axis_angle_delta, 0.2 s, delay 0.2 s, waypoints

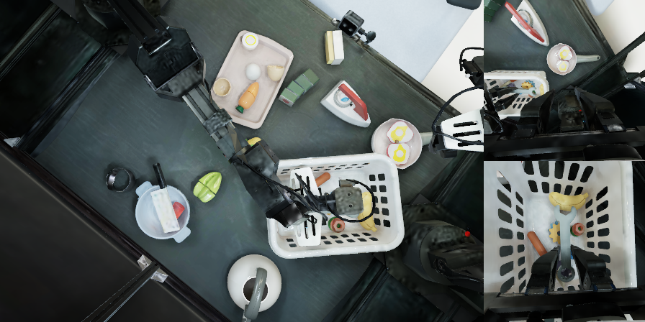R 90 209 54, -25 49 -83, 74 66 16, 20. L -135 289 190, 1 1 -100, -72 69 0, 41. Camera 159 42 757, -7 -5 -100, -62 78 0

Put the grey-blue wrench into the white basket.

right position: -0.2 -0.2 -1.4; rotation: -0.92 -0.04 0.38 1.1; gripper: 0.0
left position: 0.0 0.0 0.0; rotation: 0.67 0.56 -0.49 0.3; gripper: 4.1
